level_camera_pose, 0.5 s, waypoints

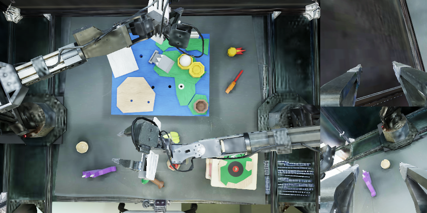R -122 586 -78, -95 31 -2, 10 39 92, 59. L 46 588 323, 67 46 59, -10 84 -54, 44. Camera 861, -2 100 5, 100 2 0
R470646231405531498510539592059 L511647331567546559490584446044

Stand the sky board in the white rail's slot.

L505651335579533551475594478049
